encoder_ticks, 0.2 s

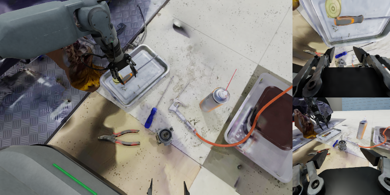R joints -124 67 36 97 13 30 -20, 172 -247 179, 82 39 -42, 43 -90 0, 101. L joints 37 -68 10 -69 -145 3 -76, 426 65 109, -12 -38 -92, 91 -41 5, 58. Camera 220 -132 750, 26 14 -96, 50 -87 1
643,2805,2456,3156,2196,2394,1818,101,2465,1269,2157,1262,393,2085,1183,58

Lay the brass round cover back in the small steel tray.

643,2805,2456,3156,2196,2394,1818,101,2433,1288,2194,1309,401,2139,1189,62
